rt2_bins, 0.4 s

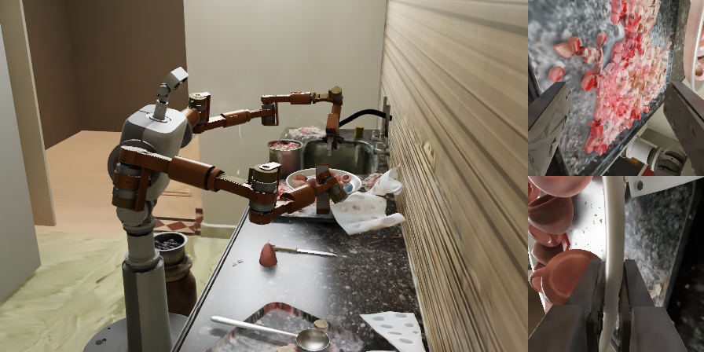R 562 -11 123, -1 82 -57, 5 -57 -82, 5. L 595 463 146, -12 -78 -61, -9 -61 79, 41. Camera 539 -1711 817, -10 93 -34, 99 11 0

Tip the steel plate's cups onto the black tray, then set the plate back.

0 121 194 123 127 127 117 255 128 128 128 128 128 128 130
